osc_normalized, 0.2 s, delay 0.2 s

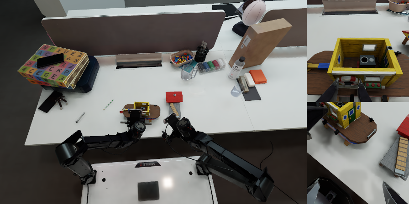R 209 -140 121, 59 44 -68, 59 -81 -1, 87. L 305 35 101, 91 -10 -41, -12 -99 -1, 25. Camera -124 -36 981, 50 -3 -87, -7 -100 -1

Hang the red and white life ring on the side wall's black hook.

[0.000, 0.000, 0.000, 0.000, 0.000, 0.000, -1.00, 0.000, -0.001, -0.007, 0.000, 0.000, 0.000, 0.68]
